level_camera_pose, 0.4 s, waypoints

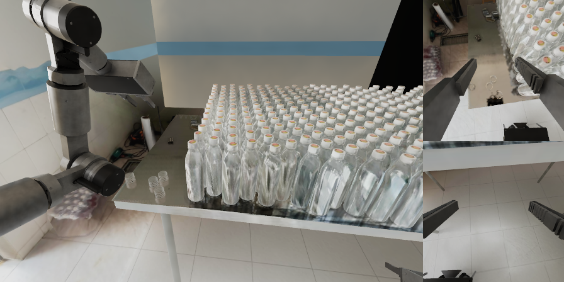R 498 539 275, 19 68 71, 97 0 -26, 92. L -205 199 574, 16 72 68, 97 0 -23, 51. Base. Head 14 30. Camera 535, -1 50 87, 100 1 0
R624635319519568571597500474092 L449550394516572568597500477051 B500500500 E500500

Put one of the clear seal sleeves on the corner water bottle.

R625635319519568571597500474092 L449550394516571568597500477050 B513502492 E499499
